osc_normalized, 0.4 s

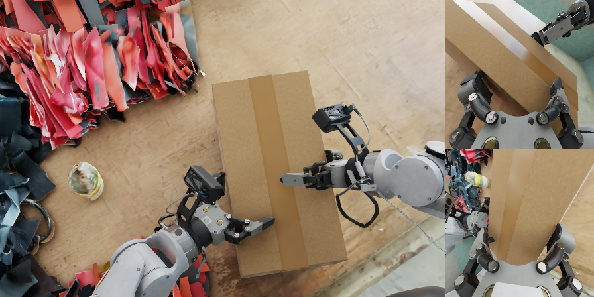R 384 -147 145, 41 59 -69, 10 -79 -61, 121. L 373 -42 129, 28 -92 -27, -83 -37 42, 121. Camera 233 65 1119, 24 -9 -97, -34 -94 0

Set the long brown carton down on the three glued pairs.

[-0.006, -0.036, -0.138, -0.030, 0.031, -0.022, -1.00, 0.012, 0.037, -0.162, 0.046, 0.016, 0.018, -0.97]
